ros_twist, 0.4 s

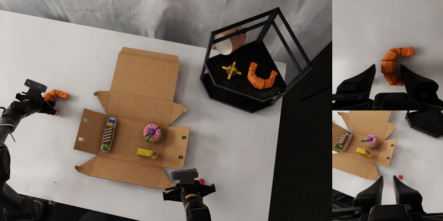R 207 -214 162, 46 18 -87, 37 -93 0, 27. L 414 391 30, 50 -1 -87, -18 -98 -9, 66. Camera 122 -165 1272, 27 6 -96, 21 -98 0

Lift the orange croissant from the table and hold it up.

right_twist: {linear: {x: 0.000, y: 0.000, z: 0.000}, angular: {x: 0.00, y: 0.00, z: 0.00}}
right_gripper: {position: 0.027}
left_twist: {linear: {x: 0.007, y: 0.001, z: -0.013}, angular: {x: 0.00, y: 0.00, z: 0.00}}
left_gripper: {position: 0.066}
